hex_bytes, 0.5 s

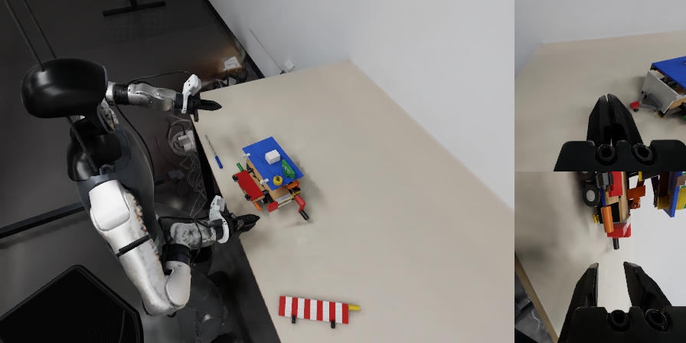R -6 740 435, 81 37 45, 40 -91 3, 25. L -122 627 789, 93 31 19, 19 3 -98, 0. Camera 792, 0 77 64, 100 0 0

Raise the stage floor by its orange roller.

9137C27D97A68C4695AED7ED7FE80A8017F87F7FFF
